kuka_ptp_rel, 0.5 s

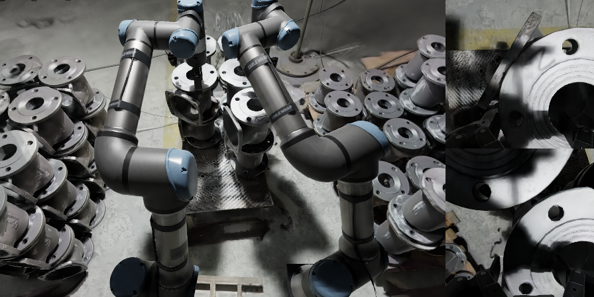R joints -63 -124 -36 -106 87 -134, 714 -110 389, 7 -3 -100, 33 94 0, 74. L joints -95 -117 -48 -105 90 -100, 657 119 389, 0 0 -100, 100 9 0, 78. Camera -99 9 1069, 56 2 -83, 1 -100 -1

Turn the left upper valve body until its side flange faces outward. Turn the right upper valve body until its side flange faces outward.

R: PTP_REL {A1 -2.38, A2 -1.97, A3 0.67, A4 8.42, A5 5.65, A6 -38.47}
R: GRIP(73.2)
L: PTP_REL {A1 1.48, A2 1.02, A3 -1.45, A4 0.26, A5 0.00, A6 20.70}
L: GRIP(77.6)
